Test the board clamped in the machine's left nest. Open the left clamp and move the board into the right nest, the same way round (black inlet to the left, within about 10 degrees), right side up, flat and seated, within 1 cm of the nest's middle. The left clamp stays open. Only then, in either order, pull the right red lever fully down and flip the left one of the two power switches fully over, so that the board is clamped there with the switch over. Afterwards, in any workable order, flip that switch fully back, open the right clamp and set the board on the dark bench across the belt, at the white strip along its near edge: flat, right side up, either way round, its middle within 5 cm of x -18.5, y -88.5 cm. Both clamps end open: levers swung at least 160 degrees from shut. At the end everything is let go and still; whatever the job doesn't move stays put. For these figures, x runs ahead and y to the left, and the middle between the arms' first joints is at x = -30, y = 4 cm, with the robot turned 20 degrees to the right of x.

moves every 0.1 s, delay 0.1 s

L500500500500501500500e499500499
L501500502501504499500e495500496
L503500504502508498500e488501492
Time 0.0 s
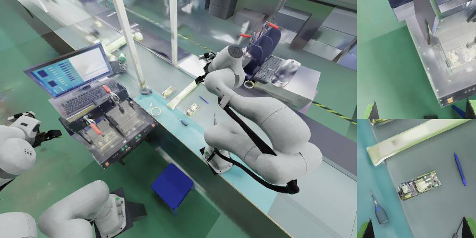C558 R537665424477588542589501545088e591622283 L338667325480589541590500545088e422620201

L505501506504514497500e479501487
L508502510506520496500e469502482
L511503513509525495500e460503479
L513504517511529494500e452504477
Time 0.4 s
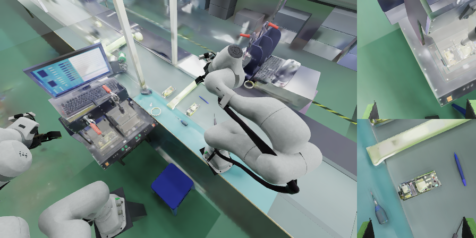C558 R537665424477588542589501545088e591622283 L338668325486589544594497534088e418621199

L515506519513532494500e446506477
L518508521514534493500e441507478
L520511523516535493500e437509481
L522514524518535493500e434511484
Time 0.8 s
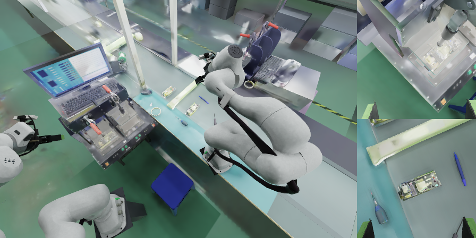C558 R537665424477588542589501545088e591622283 L341670329506584554599490503088e404622193

L524517524519535493500e432512488
L526520524520534493500e432514492
L528523523520533493500e432515496
L529525522520531493500e433516501
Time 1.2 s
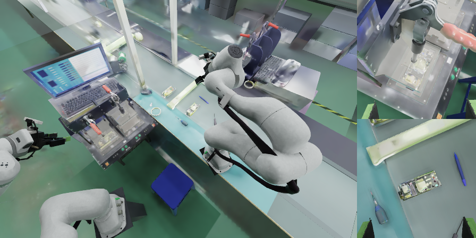C558 R537665424477588542589501545088e591622283 L347677335532573560593487467088e385625189

L530526521520529493500e436517505
L531527520520526493500e440517508
L531527518519524494500e445517510
L531526516518521494500e450517512
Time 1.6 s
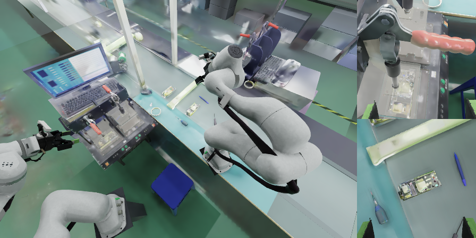C558 R537665424477588542589501545088e591622283 L355687340554560559578489439088e366629191

L530524513516518494500e457516512
L527521511515514495500e463514512
L524517509513511495500e471513510
L519512507511508496500e478511508
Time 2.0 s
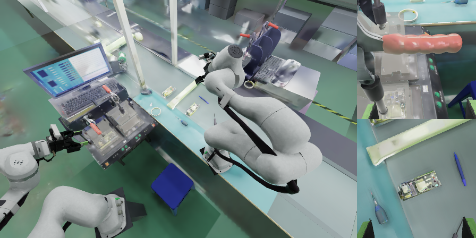C558 R537665424477588542589501545088e591622283 L363696343568549555565495424088e353633194

L515506506508505497500e485508505
L510500505506503498500e491506502
L507496505504501498500
L505495504504500498500
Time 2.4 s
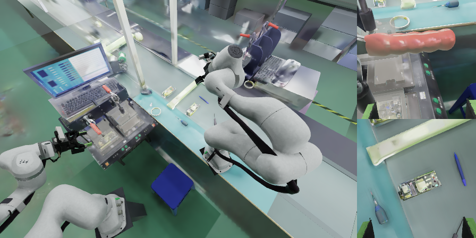C558 R537665424477588542589501545088e591622283 L367699343572545552560498420088e349635197

L504495504504500498500
L504495504504500498500
L504494504504500498500
L504495504503499498500
L503496503
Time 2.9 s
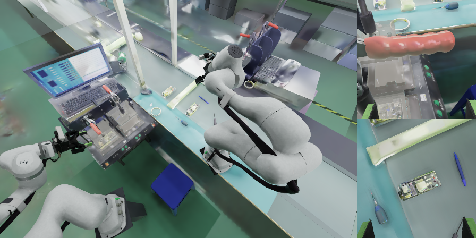C558 R537665424477588542589501545088e591622283 L367699344572544553560499420088e349635197

L503497502
L502497501
L501497500
L501497500
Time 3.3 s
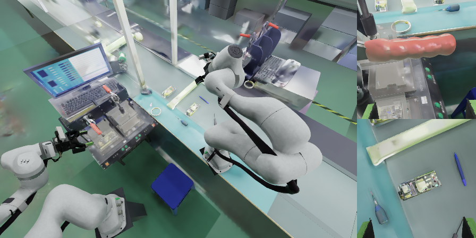C558 R537665424477588542589501545088e591622283 L368699344572543554560499420088e348635197

L500497500
hold
hold
hold
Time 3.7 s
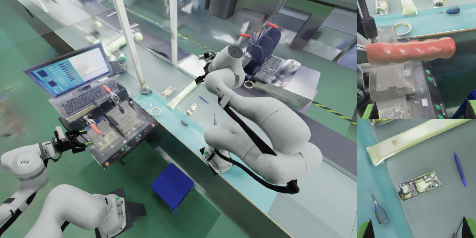C558 R537665424477588542589501545088e591622283 L368698344573542554560500420088e348636196

hold
hold
L502502501499500501460
L504502502499500501460
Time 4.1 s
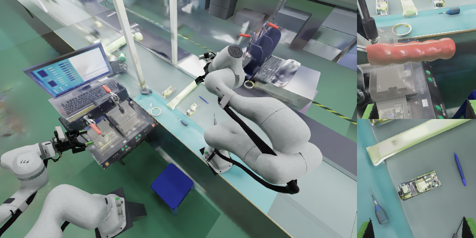C558 R537665424477588542589501545088e591622283 L368698345573542555560500420088e348636196

L507503505499500501460
L509503507499500501460
L512503509499501500460
L513503511499501500460
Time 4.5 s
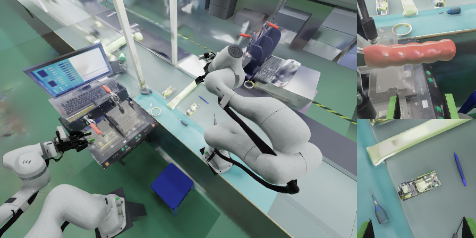C558 R537665424477588542589501545088e591622283 L369698345572542555560500420041e348636197

L515504512499500500467
L516505514499500500483
L518506514498500500493
L520506515
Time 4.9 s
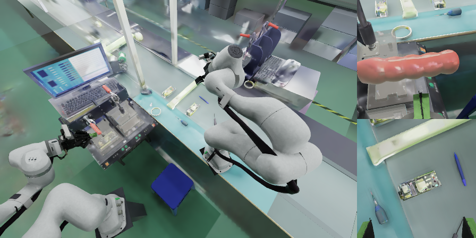C558 R537665424477588542589501545088e591622283 L374699349572542555560501420000e344636200

L519506515
L517507514
L514502507
L511496501
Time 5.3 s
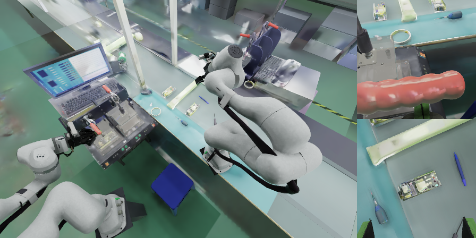C558 R537665424477588542589501545088e591622283 L380700353573541555560501420000e340636203

L509488495498499499500
L509479492
L510472489501499497500
L511465488503499495500
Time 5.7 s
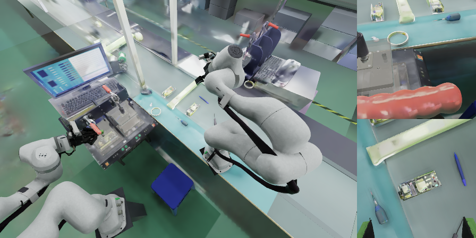C558 R537665424477588542589501545088e591622283 L382698352572542554560500420000e341636202

L513457490506500493500
L514451492507501491500
L512448495507500490500
L510446497507498490500e509525478
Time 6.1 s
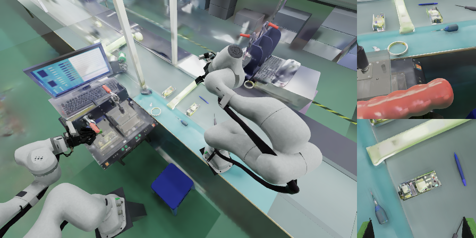C558 R537665424477588542589501545088e591622283 L384689350574536557560500420000e345640196

L507445500507497490500e507523482
L505446503507496491500
L501447506506496491500
L497448509506496492500
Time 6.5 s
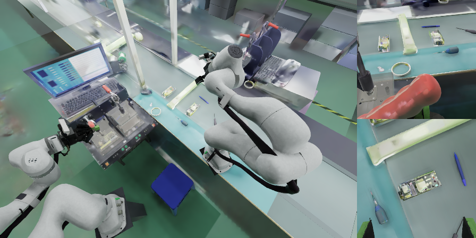C558 R537665424477588542589501545088e591622283 L385678350575527560563500422000e346644193

L493449512505496494500
L489450515503495496500
L483452520502495497500
L479454525501495498500
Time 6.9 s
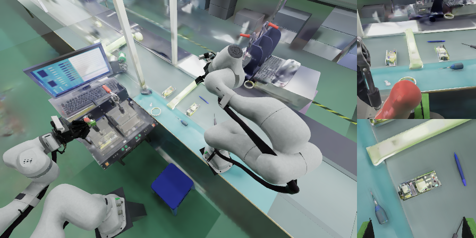C558 R537665424477588542589501545088e591622283 L384668352574521564566501425000e346648191

L475458529501495498500
L473461531500495499500
L471466534500495499500e482477528
L469471537499495500500
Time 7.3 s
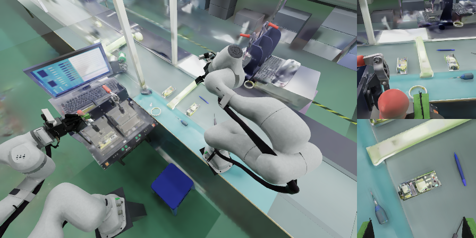C558 R537665424477588542589501545088e591622283 L378656358571517568569501428000e341647195

L465480540498494501500
L463488544496494503500
L460497547495493503500
L458504550495493504500
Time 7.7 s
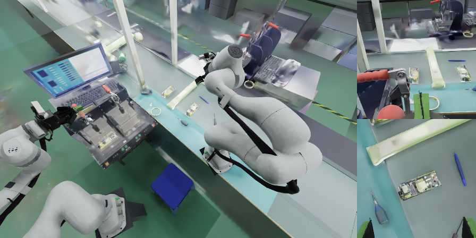C558 R537665424477588542589501545088e591622283 L371650365568514572572501431000e337646200

L457513550492493506500
L458520549489493509500
L469520539490495510500
L471526536488495513500
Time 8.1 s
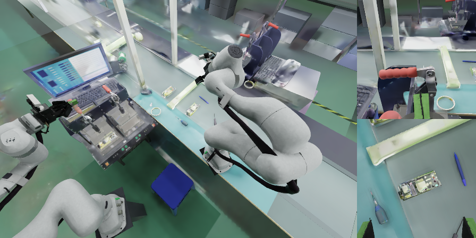C558 R537665424477588542589501545088e591622283 L361651375564516575576498435000e332641209

L471532535486495514500
L475530530487495513500
L477534529487495513500
L480534526487496512500
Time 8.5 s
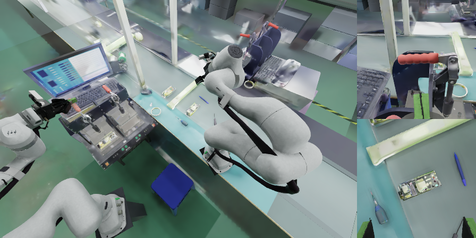C558 R537665424477588542589501545088e591622283 L354657382560525576579498439000e332633216

L483533523488496512500
L485531519489498511500
L488527516490499510500
L490523514491500509500
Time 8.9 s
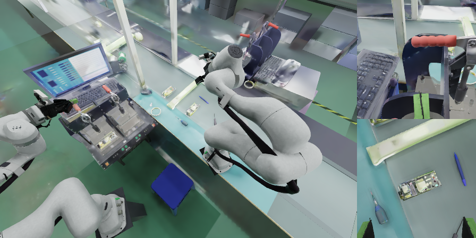C558 R537665424477588542589501545088e591622283 L349665387555533576582497442000e333628222

L492520512493500509500
L493515510494500509500
L494514509495501508500
L494513509495501508500
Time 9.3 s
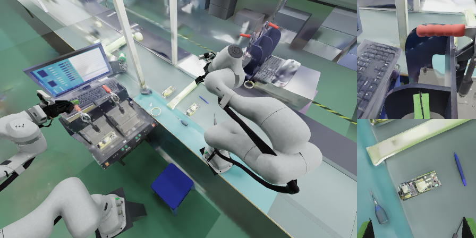C558 R537665424477588542589501545088e591622283 L348669388554536576582496443000e333626225

L494514509496501508500
L494514509496501508500
L494514508496501508500
L495513507496501508500
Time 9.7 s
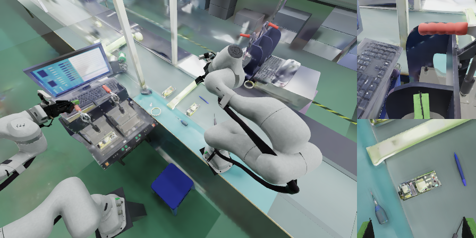C558 R537665424477588542589501545088e591622283 L347670389554536576582495443000e333626226

L495513506496501509500
L495513505496501509500
L495513504496501509500
L495513504496501509500
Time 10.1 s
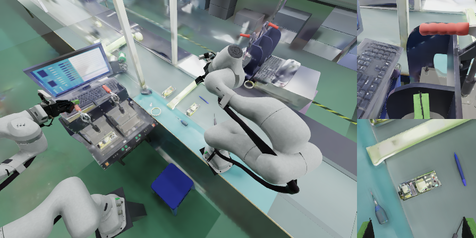C558 R537665424477588542589501545088e591622283 L347670390554536576582496443000e332626226

L495512504496501508500
L495512504496500507500
L496512503496500507500
L496512503496500507500
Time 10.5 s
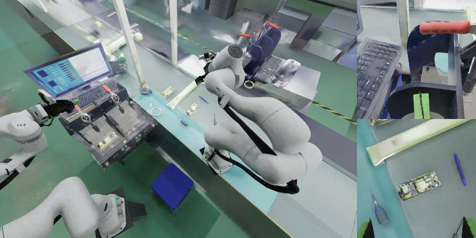C558 R537665424477588542589501545088e591622283 L347670390554537575582497443000e332626227

L496512502496500506500
L496511501496500504500
L497510500497500503500
L497510499497500503500
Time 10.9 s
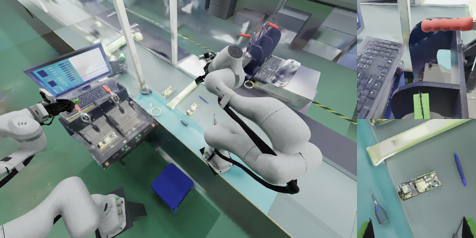C558 R537665424477588542589501545088e591622283 L347671391553540575582499442000e333624228

L497510498497500502500
L498510498497500502500
R489509498500498500500 L496497491497500502500
R477517496499496499500 L494484485497500502500
R466525495499494499500 L492472477497500502500
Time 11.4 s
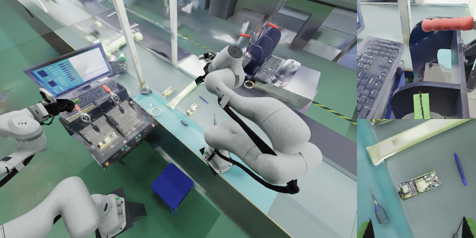C558 R536666423477588542589501545088e591622284 L347671391553540575582500442000e334624228

R458529494498493499500 L492460471497500502500
R455531494498494499500 L494452468
R466523497498496500500 L498462476
R466522497498496500500 L498473471498501500500
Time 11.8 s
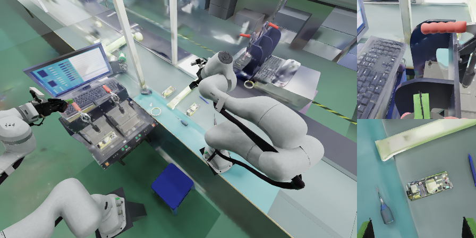C558 R525675421476589539585499553088e593619288 L343660383552542575582500443000e340622221

R465523497498496500500 L497484465499502500500
R459526495498495500500 L496487457499503500500
R466522495498496500500 L498487462
R465524495497496500500 L500488458501503499500
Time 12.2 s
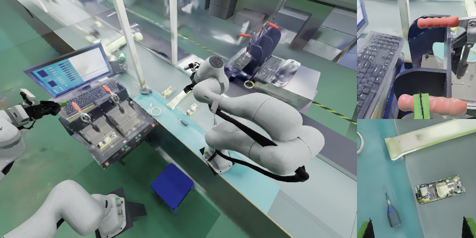C558 R516682420476590537582498557088e593614294 L338660375552545573582500442000e345621215

R463524495497496500500 L503490455502504498500
R459527495497495500500 L504491449503505498500
R466522496498497501500 L506488458505505498500
R465524496497496500500 L507490456506505498500
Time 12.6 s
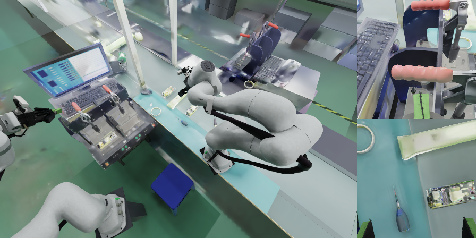C558 R507689418475590534578498562088e591609301 L335663364553547570581498441000e349622208

R463526495497496500500 L508493456507505498500
R458528494497495500500 L507498452506506498500
R465522495497497500500 L508496461506505499500
R464524496497497500500 L508502463506505499540
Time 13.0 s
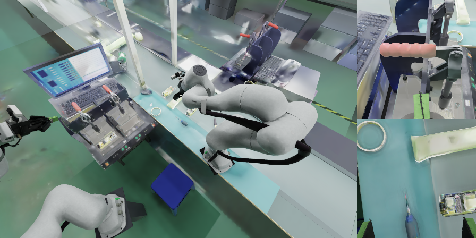C558 R498696417474591532575498566088e586603309 L333666353555547569579497439000e353625201

R462523497497496500500 L509509466507505499540
R456525496497495500500 L510517465506506499540
R463519497497497500500 L511510472506505499540
R461521497497496500500 L512513476507505499540
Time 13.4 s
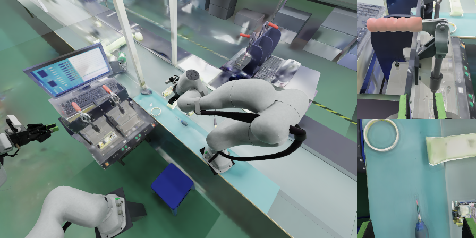C558 R491703415474592529572498570088e581599317 L332673346557547568578497437034e356628197

R459522497497495500500 L513516479507504499540
R454525496497494500500 L513524479506505499534
R462520497497495501500 L513515484506504499522
R460522496498494501500 L514517486506504499508
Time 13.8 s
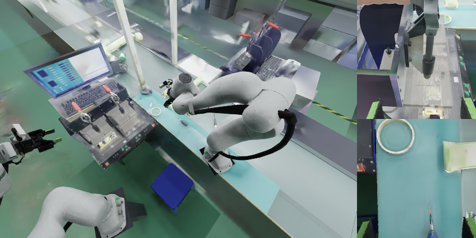C558 R481710413473593526567499575088e573596327 L332685339559547566576496435087e356631194

R458523495498492502500 L514519487507504499500
R454524492499489503500 L513525487507504500500
R462519494499490502500 L512517490507503499500
R464519494499489503500 L512518494506502499500
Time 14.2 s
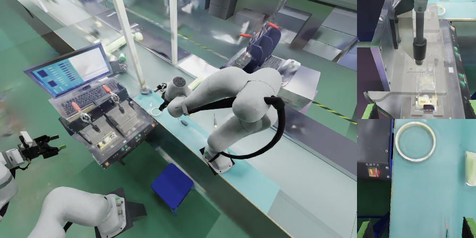C558 R472716410470592523561500579088e566594335 L333694336561546565574496433088e356632193

R465518494500487504500 L512521497506502500500
R462518493500485505500 L512528498506502500500
R470514495500488504500 L511519501506502500500
R471513494501488504500 L512521505506502500500
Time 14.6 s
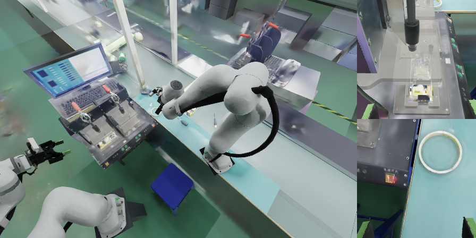C558 R463721407463591519550503586088e559594342 L335705332561546564574496432088e355634193

R472511495502487505500 L513524509505502501500
R470511493502485506500 L514531511505502501500
R475508495502488504500 L513522511505502500500
R474507496503488504500 L514523513505502500500
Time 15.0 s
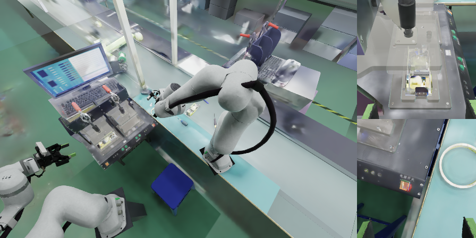C558 R457725404457589513538505592088e552595346 L336716332562545564573497432088e351637194

R475507496503488505500 L514524516505502500500
R474508494503486506500 L516530519504502500500
R478506496502489505500 L515521517504502500500
R477506495502489505500 L516521520505502500500
